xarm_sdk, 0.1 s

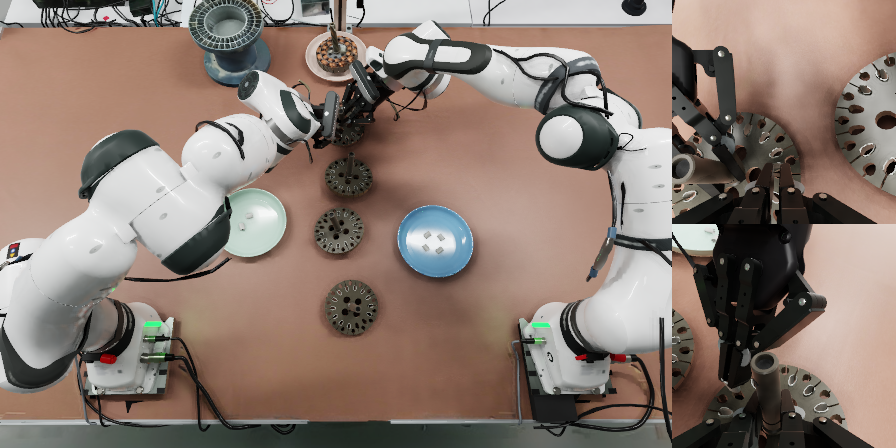R 589 4 56, -23 67 -70, 87 47 17, 18. L 542 20 52, 17 -55 -82, -94 15 -30, 8. Camera -93 25 1043, 34 0 -94, 0 -100 0
right.set_servo_cartesian([588.7, 4.1, 55.7, 166.7, -43.7, 127.6])
right.set_gripper_position(172)
left.set_servo_cartesian([542.1, 19.7, 52.2, -159.8, -29.7, -109.3])
left.set_gripper_position(79)

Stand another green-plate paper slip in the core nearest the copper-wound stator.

right.set_servo_cartesian([587.0, 4.1, 54.0, 167.1, -43.6, 127.4])
right.set_gripper_position(0)
left.set_servo_cartesian([542.8, 22.1, 43.2, -159.9, -29.5, -109.3])
left.set_gripper_position(1)
